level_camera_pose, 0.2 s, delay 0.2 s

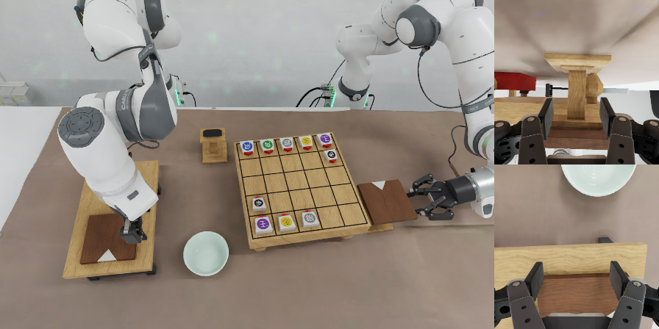R -235 704 332, 4 100 0, 6 0 -100, 71. L 479 805 446, -92 37 -13, 15 3 -99, 51. Camera 873, 1 81 59, 100 -2 0
R441676333504600500506500400071 L620701362408537487515503401051

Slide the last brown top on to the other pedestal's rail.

R440678332500600500511500401070
